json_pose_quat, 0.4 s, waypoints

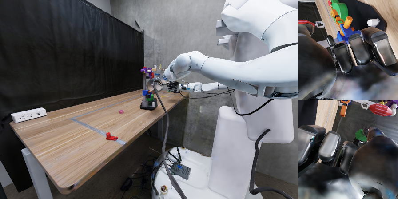R 409 -90 189, 37 91 21, -88 27 40, 14, tips -19 -149 241, -19 -174 242, -5 -143 145, 21 -137 143, 37 -147 131. L 405 105 214, 37 -93 -7, 55 28 -78, 31, tips -44 146 231, -43 187 229, -20 155 132, 0 156 130, 15 166 116. Camera 20 779 294, 52 -82 -26, -84 -54 0
{"right": {"position": [0.409, -0.090, 0.189], "rotation": [0.539, -0.234, 0.585, 0.559], "gripper": 0.014, "thumb": [-0.019, -0.149, 0.241], "index": [-0.019, -0.174, 0.242], "middle": [-0.005, -0.143, 0.145], "ring": [0.021, -0.137, 0.143], "little": [0.037, -0.147, 0.131]}, "left": {"position": [0.405, 0.105, 0.214], "rotation": [0.341, 0.104, 0.724, -0.590], "gripper": 0.031, "thumb": [-0.044, 0.146, 0.231], "index": [-0.043, 0.187, 0.229], "middle": [-0.020, 0.155, 0.132], "ring": [0.000, 0.156, 0.130], "little": [0.015, 0.166, 0.116]}}

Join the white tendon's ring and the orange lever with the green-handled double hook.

{"right": {"position": [0.391, -0.056, 0.196], "rotation": [0.479, -0.119, 0.594, 0.635], "gripper": 0.000, "index": [-0.019, -0.173, 0.242], "middle": [-0.005, -0.142, 0.145], "ring": [0.021, -0.138, 0.143]}, "left": {"gripper": 0.034, "index": [-0.042, 0.186, 0.229]}}
